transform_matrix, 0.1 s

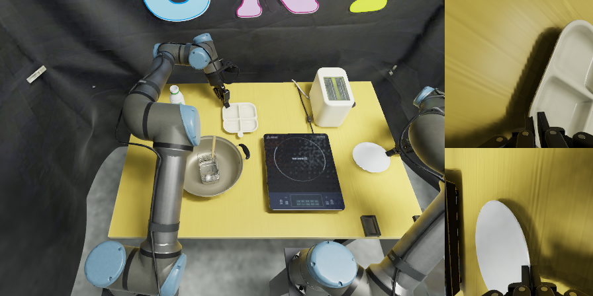R 449 -697 23, -13 75 -64, 11 -63 -77, 3. L 717 -26 29, -40 -33 -85, -71 -47 52, 8. Camera -118 -33 999, 53 2 -85, 0 -100 -2
right matrix: 0.985 0.107 -0.134 0.449 0.171 -0.635 0.753 -0.697 -0.004 -0.765 -0.644 0.023; gripper: 0.003
left matrix: 0.572 -0.714 -0.404 0.717 -0.819 -0.467 -0.333 -0.026 0.049 0.522 -0.852 0.029; gripper: 0.008

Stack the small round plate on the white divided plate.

right matrix: 0.985 0.106 -0.134 0.449 0.171 -0.635 0.753 -0.697 -0.005 -0.765 -0.644 0.023; gripper: 0.000
left matrix: 0.572 -0.714 -0.404 0.717 -0.819 -0.467 -0.333 -0.026 0.049 0.522 -0.852 0.026; gripper: 0.000
